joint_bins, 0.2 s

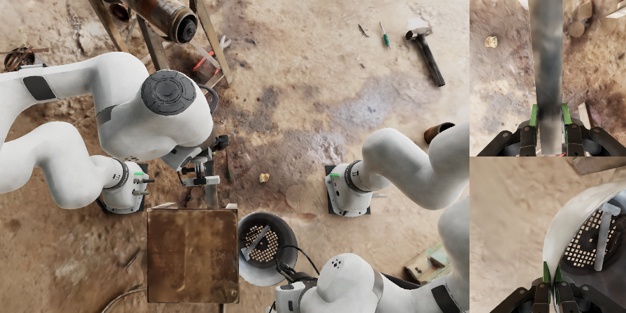R joints 133 -12 5 -147 -6 137 3, -310 -168 180, 5 8 -100, 63 77 9, 9. L joints -62 -32 -19 -141 -10 112 100, 47 85 319, 0 -2 -100, -13 99 -2, 32. Camera -94 -1 917, 20 1 -98, 1 -100 -1

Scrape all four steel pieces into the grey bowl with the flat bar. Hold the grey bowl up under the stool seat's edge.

128 128 128 128 128 128 128 1 131 134 131 119 129 143 134 1
